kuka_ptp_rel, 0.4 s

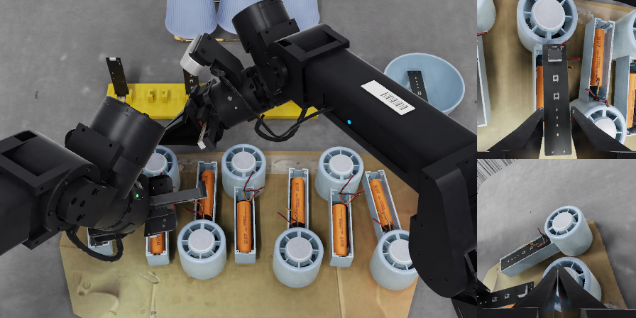R joints 29 143 127 -42 -55 -25, 432 97 102, -16 86 -48, 89 -9 -45, 0. L joints -32 92 65 -37 -3 -39, 325 106 89, 38 -17 -91, 8 -97 22, 20. Camera 2 -1 700, 55 1 -83, 1 -100 0

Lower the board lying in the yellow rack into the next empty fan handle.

R: PTP_REL {A1 0.19, A2 0.51, A3 0.31, A4 0.41, A5 0.10, A6 0.27}
L: PTP_REL {A1 -0.06, A2 0.20, A3 -0.10, A4 -0.01, A5 0.11, A6 -0.25}
L: GRIP(8.3)
